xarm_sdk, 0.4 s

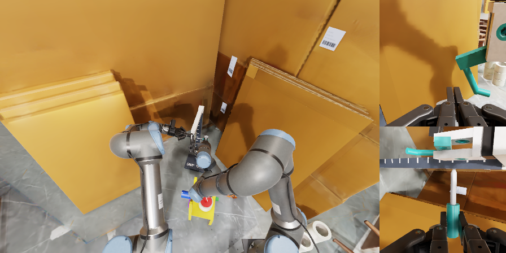R 629 -73 723, 86 -13 -50, 49 -8 87, 15. L 734 38 649, -8 -96 -26, -100 9 -1, 3. Camera -73 52 1576, 70 -1 -72, 0 -100 2
right.set_servo_cartesian([628.5, -72.6, 723.5, 120.0, -0.1, 81.0])
right.set_gripper_position(147)
left.set_servo_cartesian([734.5, 38.4, 648.8, -177.2, -75.1, -97.6])
left.set_gripper_position(31)

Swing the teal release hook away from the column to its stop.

right.set_servo_cartesian([647.3, -73.4, 722.3, 119.5, -0.4, 81.0])
right.set_gripper_position(1)
left.set_servo_cartesian([716.2, -4.9, 630.7, -179.2, -75.2, -95.7])
left.set_gripper_position(35)
